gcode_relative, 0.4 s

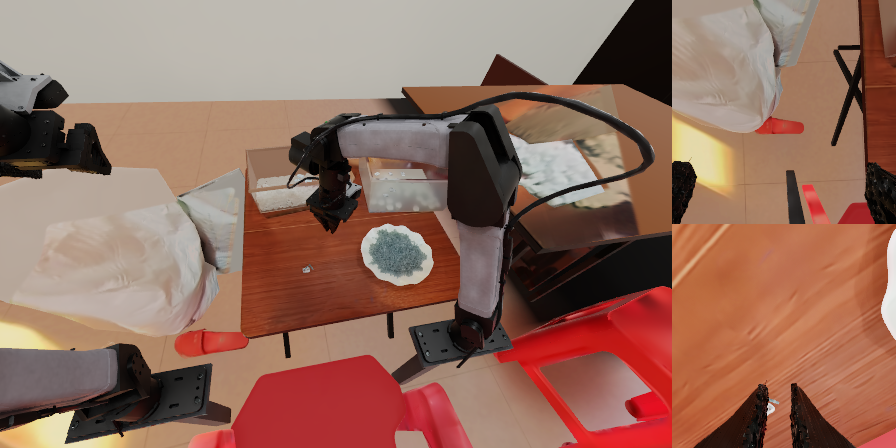R 283 -68 84, -4 -2 -100, -65 -76 4, 15. L 273 348 306, 44 -2 -90, -3 -100 1, 94. Camera -104 28 577, 62 -17 -77, -19 -98 7

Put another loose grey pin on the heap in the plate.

T1 G91 G1 X-27.3 Y35.0 Z-27.2 A1.0 B-0.9 C-3.9 S15.1
